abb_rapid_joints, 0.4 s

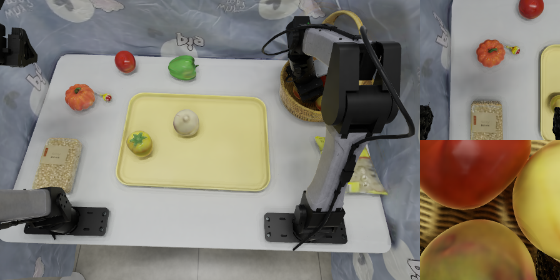R joints 3 119 84 -50 23 74, 404 -346 43, 10 -39 -92, -95 -30 3, 79. L joints 12 76 98 -85 5 11, 270 343 316, 46 1 -89, -1 -100 -2, 94. Camera -94 -63 724, 43 1 -90, 3 -100 0
T_ROB_R: MoveAbsJ [2.5,118.7,84.2,-50.4,23.0,73.5], vmax, fine, tool0;
T_ROB_R: g_MoveTo 78.5;
T_ROB_L: MoveAbsJ [11.8,76.4,98.3,-84.7,5.1,11.4], vmax, fine, tool0;
T_ROB_L: g_MoveTo 94.0;

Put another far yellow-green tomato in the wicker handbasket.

T_ROB_R: MoveAbsJ [5.2,115.3,89.6,-59.8,23.1,76.4], vmax, fine, tool0;
T_ROB_R: g_MoveTo 78.3;
